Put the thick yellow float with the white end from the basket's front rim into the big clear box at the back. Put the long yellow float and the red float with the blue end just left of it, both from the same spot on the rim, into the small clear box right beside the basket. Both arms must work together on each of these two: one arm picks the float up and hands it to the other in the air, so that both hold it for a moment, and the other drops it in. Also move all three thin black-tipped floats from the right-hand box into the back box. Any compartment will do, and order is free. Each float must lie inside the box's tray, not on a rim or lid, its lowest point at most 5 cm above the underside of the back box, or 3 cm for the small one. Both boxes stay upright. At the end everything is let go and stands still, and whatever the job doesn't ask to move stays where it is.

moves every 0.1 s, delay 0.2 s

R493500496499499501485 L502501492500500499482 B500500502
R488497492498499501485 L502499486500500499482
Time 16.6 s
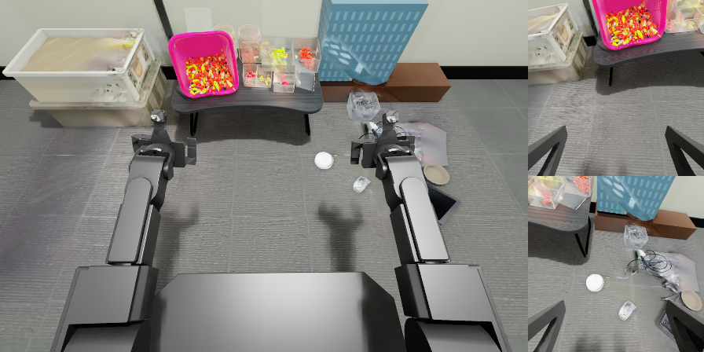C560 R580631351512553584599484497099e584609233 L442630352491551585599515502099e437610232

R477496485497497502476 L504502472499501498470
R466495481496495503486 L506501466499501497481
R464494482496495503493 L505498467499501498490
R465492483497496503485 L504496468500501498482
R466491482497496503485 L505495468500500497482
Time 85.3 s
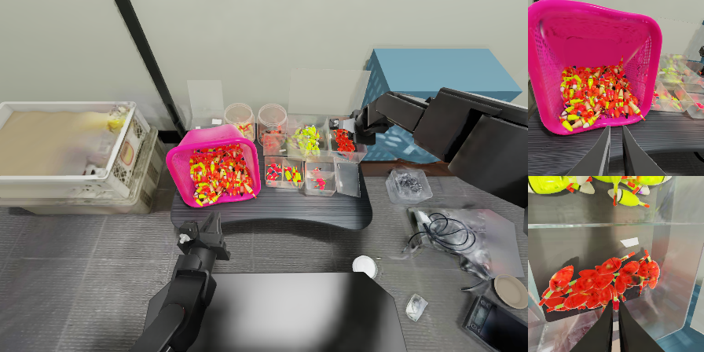C560 R578650376494593536506465593005e592555303 L477631303513522597598486490012e428597198

R493500502
R495500502
R500499502
R502499501
hold
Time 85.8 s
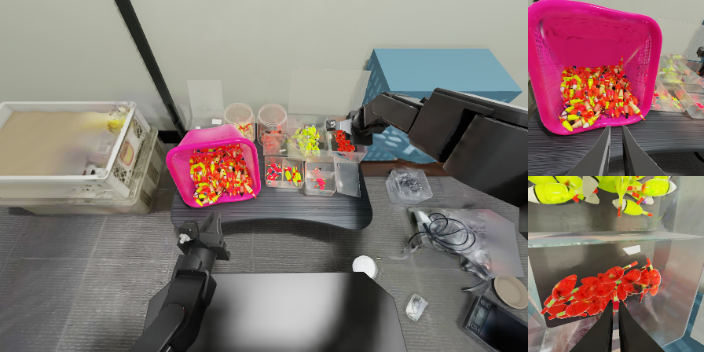C560 R575651376494593535504465594005e590555304 L477631303513522597598486490012e428597198

hold
hold
R500500500500500500514
R500500500500500500510
R500499500500500500508
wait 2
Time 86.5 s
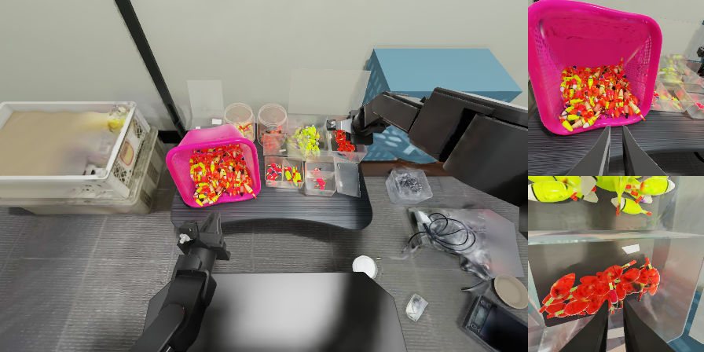C560 R576651376494593535504465594014e590555304 L477631303513522597598486490012e428597198

hold
R501493498499500500500
R500487496497500499500
R498475492494499500500
R498466489492499501500
R488470485491498501500
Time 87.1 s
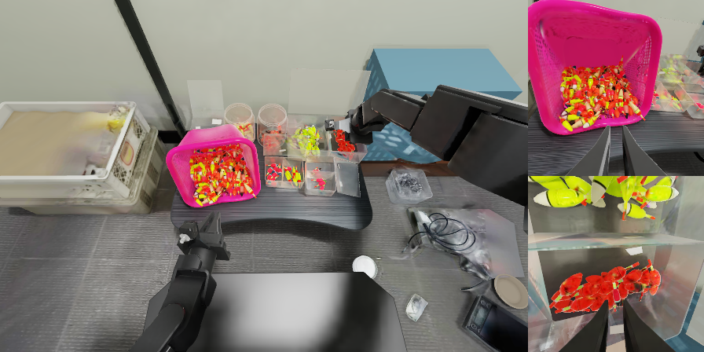C560 R575649375496594533501467594014e591554304 L477631303513522597598486490012e428597198

R478481479490498501500
R477492482493498502500
R477497482493498502500
R476502474490499501500
R472504473490498501500
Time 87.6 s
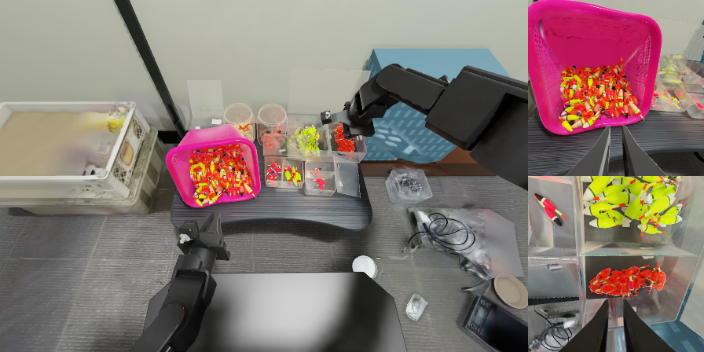C560 R569637366498599516498484599014e598550303 L477631303513522597598486490012e428597198

R466508472489497501500
R465508474490497502500
R471508481493498502500
R484514486495499501500
R489518490497500502500
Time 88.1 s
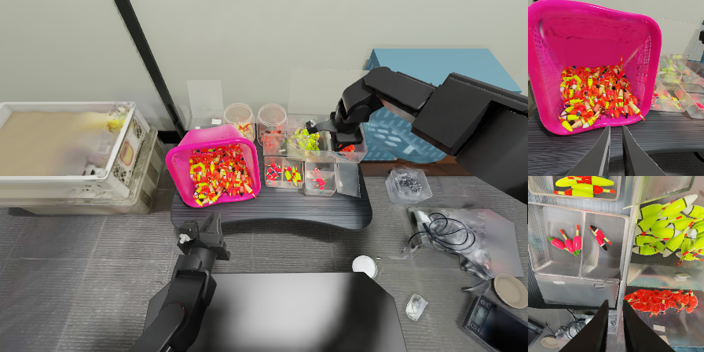C560 R559638355500600499495501600014e595553303 L477631303513522597598486490012e428597198

R492517491497500501500
R496517492
R498517495
R497515494
R498514494
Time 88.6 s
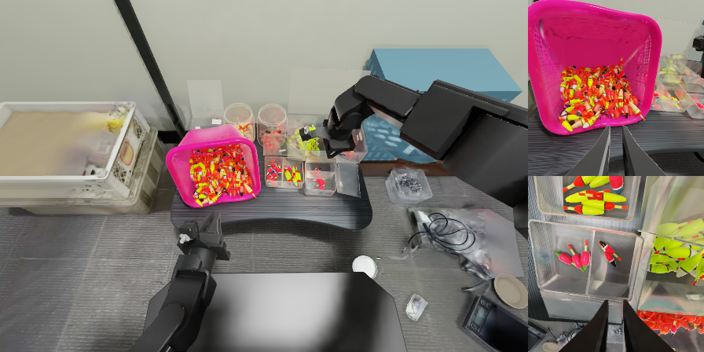C560 R555642352498600496494504600014e591555303 L477631303513522597598486490012e428597198

R498514494
R498514494
R497513494
R497511494
R498509494
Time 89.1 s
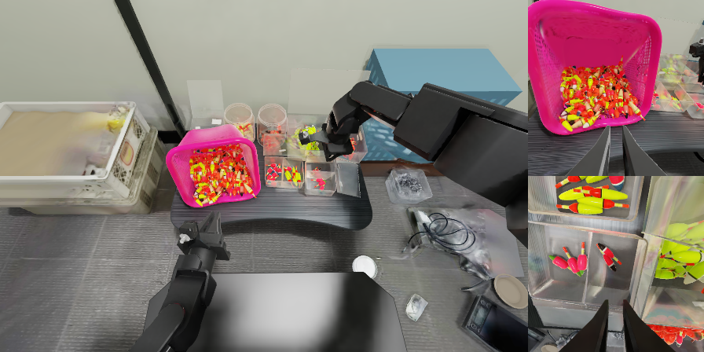C560 R555647352498600496494504600014e588556304 L477631303513522597598486490012e428597198

R498507494
R497506494
R497507494
R496506494
R497505496
